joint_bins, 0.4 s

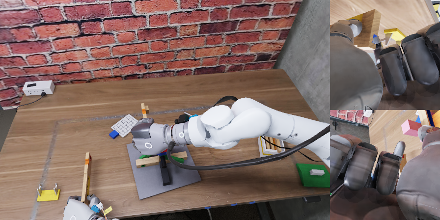R joints 0 -50 -56 -135 -79 44 22, 462 64 272, 86 9 -51, 7 -100 -5, 27, tips -57 -147 230, -54 -181 230, -26 -147 133, -5 -150 127, 11 -158 120. L joints 84 5 23 -134 22 76 58, 367 301 59, 50 4 -87, -3 100 3, 10, tips -67 158 213, -67 176 214, -34 149 119, -14 153 120, 4 157 115. Camera 41 66 873, 64 -10 -76, -15 -99 0

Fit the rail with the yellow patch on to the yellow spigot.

128 128 128 128 128 128 128 79 128 128 128 128 128 128 128 128 128 128 128 128 128 128 128 131 116 128 141 143 113 125 0 128 128 128 128 128 128 128 128 128 128 128 128 128 128 128
